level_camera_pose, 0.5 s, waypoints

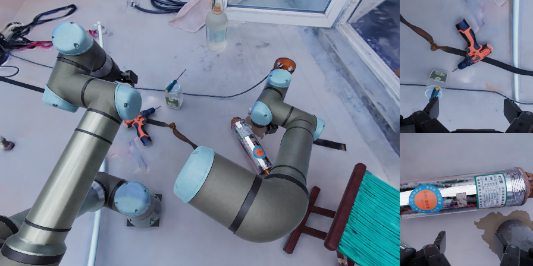R 319 789 529, 12 99 4, -26 0 96, 67. L -285 557 560, -1 89 45, -100 -1 1, 87. Camera 964, 2 85 53, 100 -2 0
R580697382512599504474500596067 L429639390499589545400499501087

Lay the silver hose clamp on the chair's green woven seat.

R631709383519598497515500599067
